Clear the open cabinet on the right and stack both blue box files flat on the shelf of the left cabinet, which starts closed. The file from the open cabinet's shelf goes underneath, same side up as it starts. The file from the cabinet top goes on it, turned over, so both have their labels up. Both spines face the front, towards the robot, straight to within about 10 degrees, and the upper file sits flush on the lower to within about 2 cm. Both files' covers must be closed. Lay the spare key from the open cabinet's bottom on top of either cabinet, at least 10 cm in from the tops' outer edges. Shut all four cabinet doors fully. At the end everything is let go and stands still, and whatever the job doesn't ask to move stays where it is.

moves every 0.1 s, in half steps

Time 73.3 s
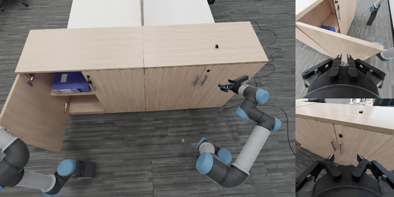C564 R634756407467563570590500543080 L256752334556578528539505408020

L499548485488504489500
L497522493495502495500
L498504500
L498504500
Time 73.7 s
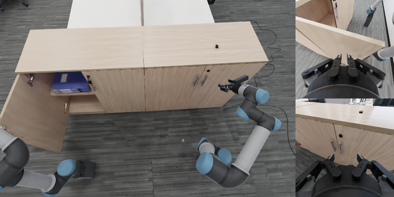C564 R634756407467563570590500543080 L256756332559577525538500407020

hold
hold
hold
hold
L522502501
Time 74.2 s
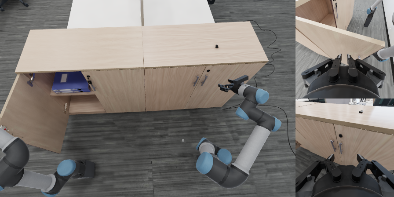C564 R634756407467563570590500543080 L256756332559577525538500408020

L547502500
L553500499
L541496498
L529496500
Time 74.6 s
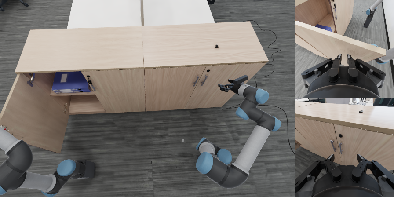C564 R634756407467563570590500543080 L264757332560577524538500408020

L527496500
L529498500500496500500
L531496500
L541496500500492500500
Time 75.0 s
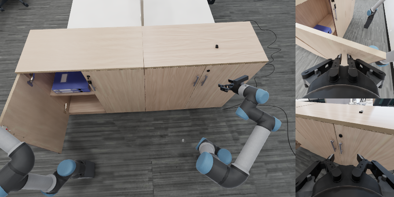C564 R634756407467563570590500543080 L268757332559576525540499408020

L545496499502492500500
L569496500502488500500
L585496504502486500500
L610496513500482500500
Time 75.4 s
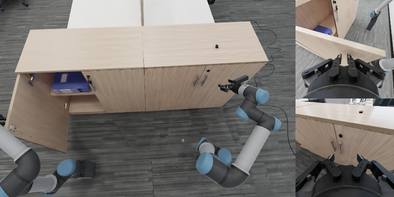C564 R634756407467563570590500543080 L280757333557576530547499412020

L619496519500480500500
L625496528500478500500
L624496534502478500500
L622496544502478500500
